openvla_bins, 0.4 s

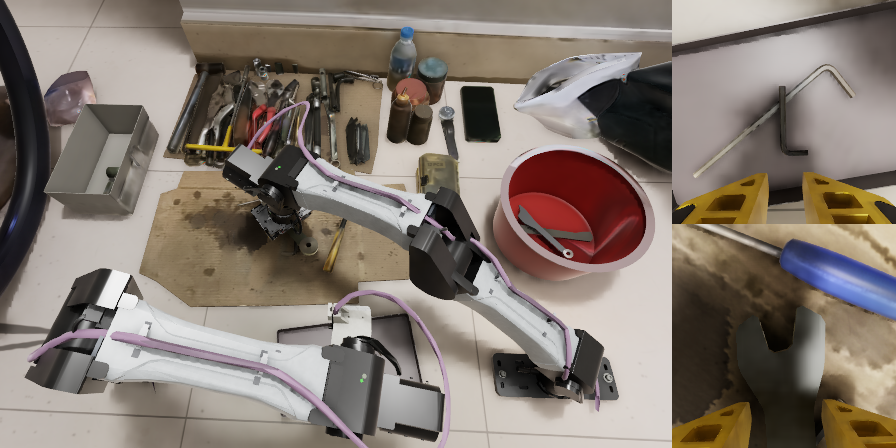R -108 -6 789, -14 24 96, 78 -57 25, 36. L 19 226 593, 4 20 98, 100 2 -4, 17. Camera 722, -2 -46 -89

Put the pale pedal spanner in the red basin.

139 125 119 129 126 128 0 128 128 128 128 128 128 49
